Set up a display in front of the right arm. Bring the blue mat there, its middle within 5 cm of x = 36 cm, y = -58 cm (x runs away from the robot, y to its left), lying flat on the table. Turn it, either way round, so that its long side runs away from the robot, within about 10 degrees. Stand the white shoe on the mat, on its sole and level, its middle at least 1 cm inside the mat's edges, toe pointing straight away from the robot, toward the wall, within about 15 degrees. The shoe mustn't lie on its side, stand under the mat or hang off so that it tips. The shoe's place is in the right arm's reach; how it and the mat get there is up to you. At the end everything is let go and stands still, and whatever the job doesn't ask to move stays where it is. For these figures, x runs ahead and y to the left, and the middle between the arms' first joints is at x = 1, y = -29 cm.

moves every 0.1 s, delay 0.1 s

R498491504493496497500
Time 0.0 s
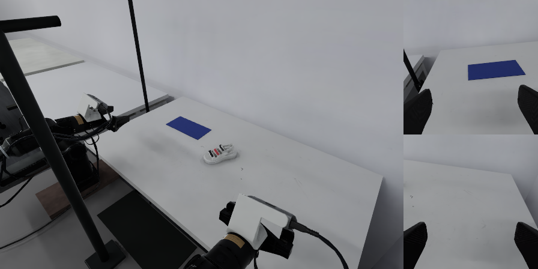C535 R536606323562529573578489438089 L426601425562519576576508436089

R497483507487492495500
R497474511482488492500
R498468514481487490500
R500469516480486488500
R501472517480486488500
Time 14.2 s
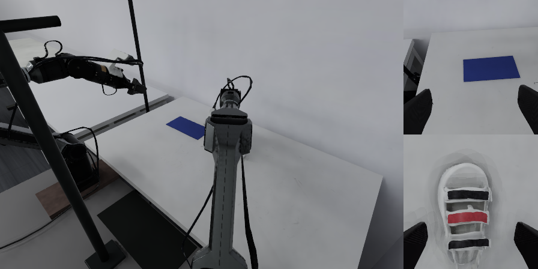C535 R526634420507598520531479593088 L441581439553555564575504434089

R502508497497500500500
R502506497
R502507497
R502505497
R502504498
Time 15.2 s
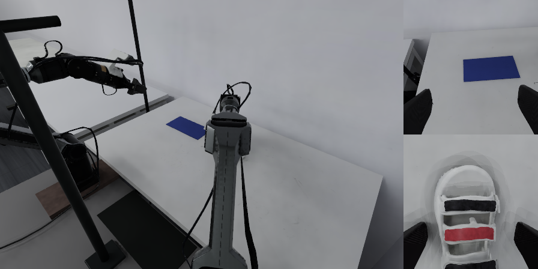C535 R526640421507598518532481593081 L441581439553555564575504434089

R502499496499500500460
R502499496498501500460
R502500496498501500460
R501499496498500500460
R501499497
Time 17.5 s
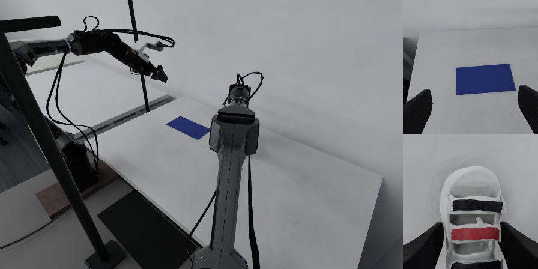C535 R534629416508598519541480589054 L459578454549569554574500433089

R529484484503514500490 L529511522492500506500
R524486489503512499490 L520508515494500505500
R524487488504512499490 L519510515494500505500
R524489485503513499490 L521512515494500505500
R528489481503515499490 L525515518493500506500
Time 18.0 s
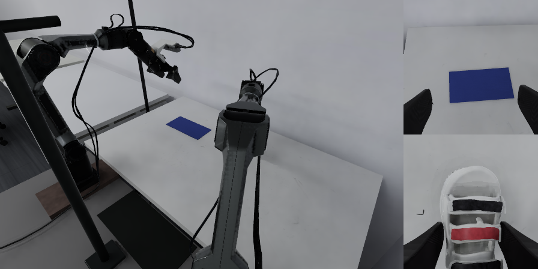C535 R544624410511598518556479580054 L471583463544576547574498433089

R523491487503512499490 L517511512495499505500
R523492486503512499490 L516512510495499505500
R523492483503512499490 L517513511495499505500
R526492479503514499490 L521517513494500505500
R521494485503511499490 L513511508496500504500
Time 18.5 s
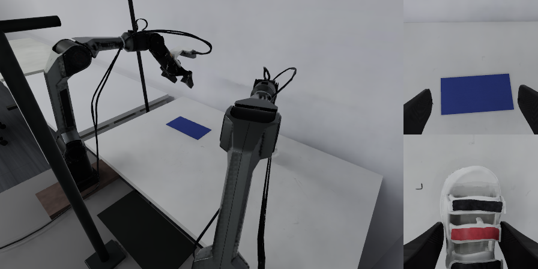C535 R553620402514598517570478568054 L482592470539583540575497434089

R521495484503512499490 L512512506496499504500
R521495481502513499490 L513513506496499504500
R524495476502515499490 L517517508495499505500
R519497483502511499490 L510510505496499505500
R519498482502511499490 L508511503496499505500
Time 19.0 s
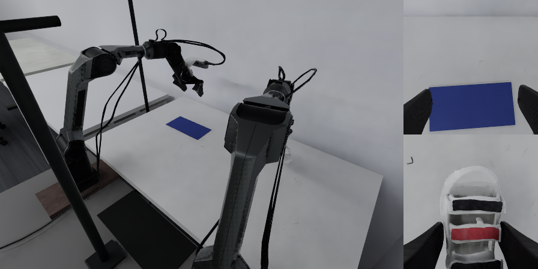C535 R561617392517597515581478554054 L492605476533588533576496435089

R519499479502512499490 L508512503496499505500
R521499474502515499490 L511516504496499505500
R517500481501512498490 L506508501497499504500
R516500480501512498490 L505508499497499504500
R516501478501512499490 L505509500497499504500
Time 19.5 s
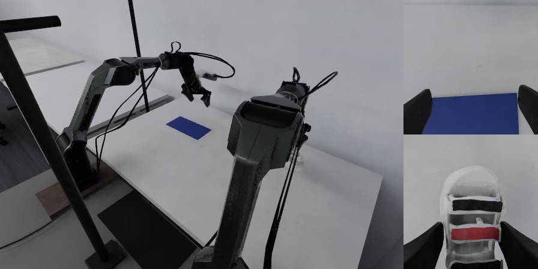C535 R568615382519597513589477539054 L499619479527592528576497436089

R518502472501514499490 L507514501496499505500
R516502479501511499490 L503506499497499505500
R516503476501513499490 L497492496499500503500
R516504471501515499490 L493479495
R515505471501515499490 L493472497
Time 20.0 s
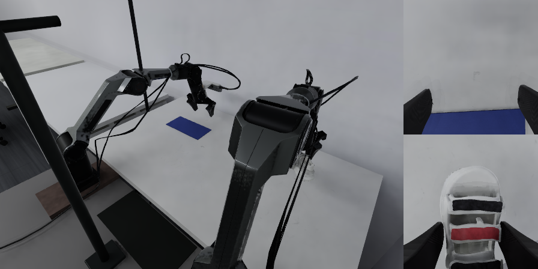C535 R573614372521597510595478523054 L503631480522595523577497436089

R516506467501516499490 L492472497
R515506465500517499490 L492472497
R513507468500516499490 L492472497
R512508466500516499490 L493474497
R511509463500517500490 L495480498
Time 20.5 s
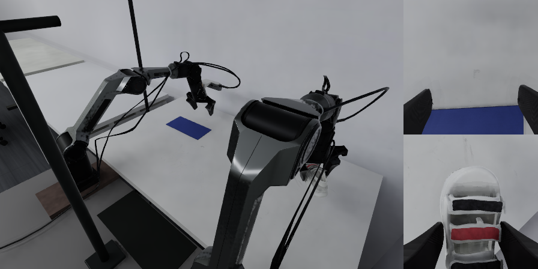C535 R578613357522597506597478499054 L502628479522595523577498436089

R509510467500515500490 L497489499
R508511466499516500490 L498497500
R507512463499517500490
R506512468499515500490
R504514465499516500490
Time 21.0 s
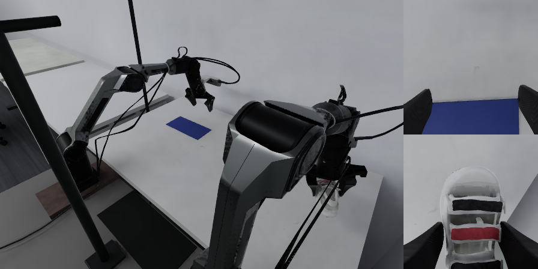C535 R580614342522597501595479476054 L501624479522594524577498436089

R502516463498517500490
R501516467498515501490
R499517466498516501490
R498518467498515502490
R497518467497515502490
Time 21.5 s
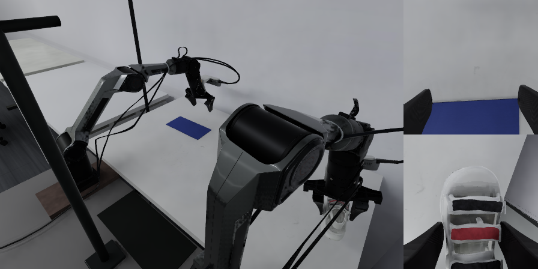C535 R579616328521598496587479455054 L501624479522594524577498436089

R499516479497509501490
R498517483497507502490
R498518485497506502490
R497519485497506503490
R497519486496505503490
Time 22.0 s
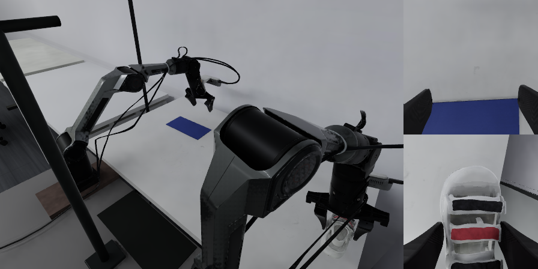C535 R577619319519598492580480443054 L501624479522594524577498436089

R498518488496504503490
R498517490497503503490
R498517490497503503490
R498517490497503503490
R497517490496503503490
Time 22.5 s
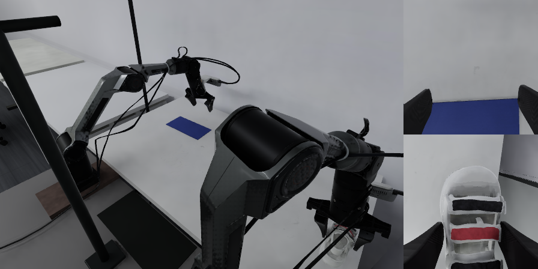C535 R577621315517598490576481438054 L501624479522594524577498436089

R498515492497502503490
R498514495497501503490
R499513496497500502490
R499513497497499502490
R499513497497499502490
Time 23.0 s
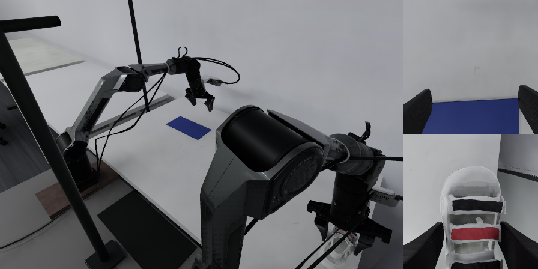C535 R576622314516598489574481436054 L501624479522594524577498436089

R499513497497499503490
R499511498497499503490
R499509499498500502490
R499505499
R499503500
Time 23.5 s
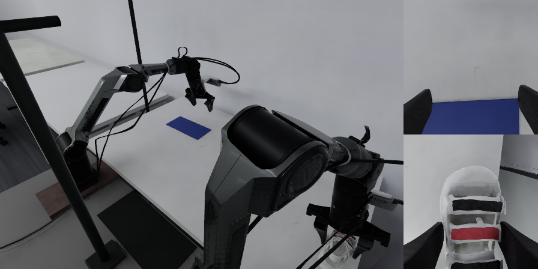C535 R576624313514598487575481436054 L501624479522594524577498436089

hold
hold
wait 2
L498515498497499502500
L496531497495499505500
L495535496495499505500
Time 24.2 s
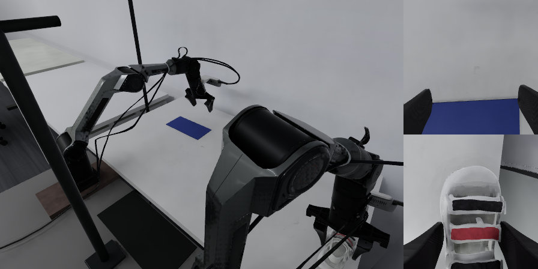C535 R576625313514598487575481436054 L501625479522595524577498436089

L496539497496499505500
L498540498497499503500
L500534499
L499527499
L499518499
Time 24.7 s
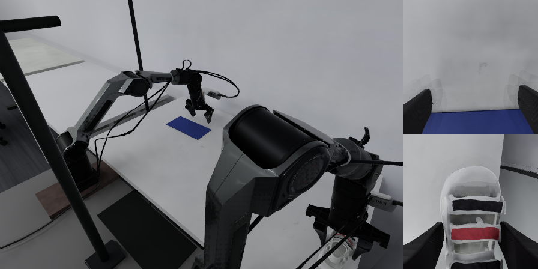C535 R576625313514598487575481436054 L500640478517597520577500436089

L500514499
L498515498499499501500
L496519496497499502500
L491520489495499504500
L486523482493500506500
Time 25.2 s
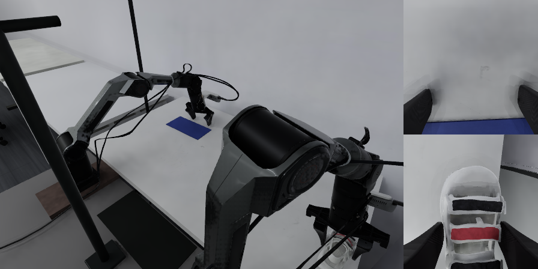C535 R576625313514598487575481436054 L500643478517596520577500436089

L481523473492504507500
L476522463490508509500
L474522457489515511500
L474521454488520512500
L473519453488523512500
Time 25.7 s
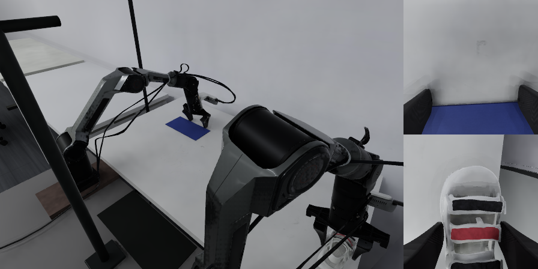C535 R576625313514598487575481436054 L496643473516597516572499430089

L471520453487525513500
L469519454487525514500
L467520455487525514500
L465518456487525514500
L464519458488525515500
